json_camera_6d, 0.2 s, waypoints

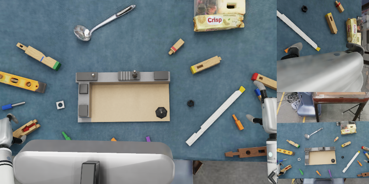R 375 30 956, -34 -35 87, 7 -93 -35, 106, tips 1 72 142, -5 164 144, -17 78 93, -35 75 87, -51 83 81. L -424 136 1045, 33 -1 95, -48 -86 15, 50, tips 0 85 128, 19 128 152, 18 80 75, 34 84 73, 51 87 68. Camera 1136, 0 -15 -99
{"right": {"position": [0.375, 0.030, 0.956], "rotation": [-0.937, 0.059, -0.344, 0.069, -0.935, -0.349], "gripper": 0.106, "thumb": [0.001, 0.072, 0.142], "index": [-0.005, 0.164, 0.144], "middle": [-0.017, 0.078, 0.093], "ring": [-0.035, 0.075, 0.087], "little": [-0.051, 0.083, 0.081]}, "left": {"position": [-0.424, 0.136, 1.045], "rotation": [-0.815, 0.502, 0.289, -0.478, -0.865, 0.152], "gripper": 0.050, "thumb": [0.000, 0.085, 0.128], "index": [0.019, 0.128, 0.152], "middle": [0.018, 0.080, 0.075], "ring": [0.034, 0.084, 0.073], "little": [0.051, 0.087, 0.068]}}

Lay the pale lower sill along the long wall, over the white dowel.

{"right": {"position": [0.375, 0.030, 0.956], "rotation": [-0.937, 0.059, -0.344, 0.069, -0.935, -0.349], "gripper": 0.106, "thumb": [0.001, 0.072, 0.142], "index": [-0.005, 0.164, 0.144], "middle": [-0.017, 0.078, 0.093], "ring": [-0.035, 0.075, 0.087], "little": [-0.051, 0.083, 0.081]}, "left": {"position": [-0.448, 0.149, 1.047], "rotation": [-0.806, 0.522, 0.278, -0.502, -0.852, 0.145], "gripper": 0.056, "thumb": [0.000, 0.085, 0.128], "index": [0.019, 0.128, 0.152], "middle": [0.018, 0.080, 0.075], "ring": [0.034, 0.084, 0.073], "little": [0.051, 0.087, 0.068]}}
